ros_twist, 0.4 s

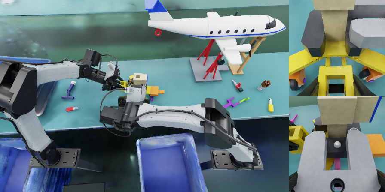R 241 43 118, 85 -8 -52, -9 -100 0, 82. L 331 115 89, -6 -86 -51, -100 7 0, 32. Camera -85 -3 714, 49 1 -87, 1 -100 -1

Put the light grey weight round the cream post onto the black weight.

right_twist: {linear: {x: 0.007, y: -0.008, z: 0.003}, angular: {x: 0.00, y: 0.00, z: 0.00}}
right_gripper: {position: 0.070}
left_twist: {linear: {x: 0.000, y: 0.000, z: 0.000}, angular: {x: 0.00, y: 0.00, z: 0.00}}
left_gripper: {position: 0.020}
